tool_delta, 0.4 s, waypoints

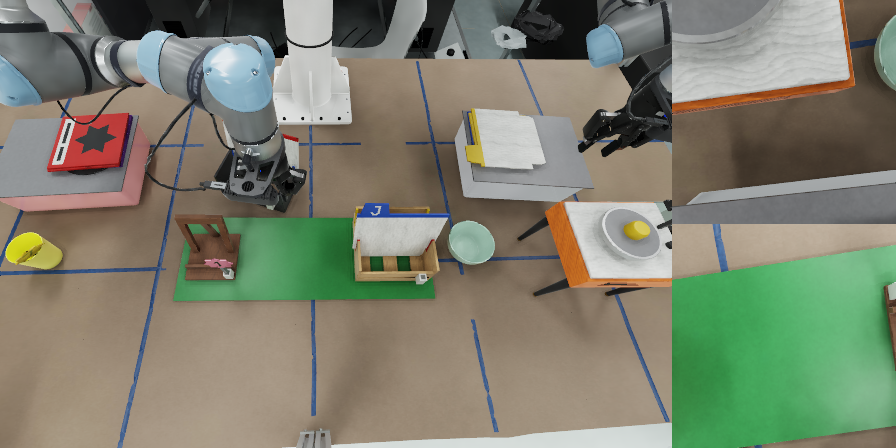R -102 579 335, 2 100 1, -99 2 13, 32. L 605 545 450, -6 100 1, -99 -6 16, 53. Camera 801, 4 91 42, 100 -4 0

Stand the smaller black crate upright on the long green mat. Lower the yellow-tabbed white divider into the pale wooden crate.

R403635536499501512499 L381537559494501489499
